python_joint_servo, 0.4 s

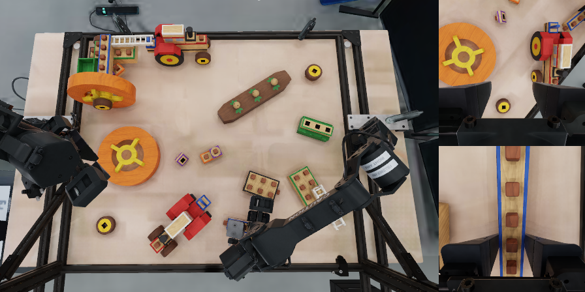R joints 38 129 98 -59 0 49, -261 -122 24, 1 0 -100, -98 18 -1, 31. L joints -25 76 89 -85 -1 113, -108 224 279, -12 -29 -95, -72 -63 28, 51. Camera -172 -22 805, 20 0 -98, -1 -100 0
right.servo_j([0.668, 2.253, 1.706, -1.024, 0.003, 0.848])
right.gripper.move(0.031)
left.servo_j([-0.435, 1.326, 1.556, -1.482, -0.013, 1.974])
left.gripper.move(0.051)

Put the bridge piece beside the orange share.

right.servo_j([0.659, 2.219, 1.786, -1.136, 0.003, 0.853])
right.gripper.move(0.000)
left.gripper.move(0.052)
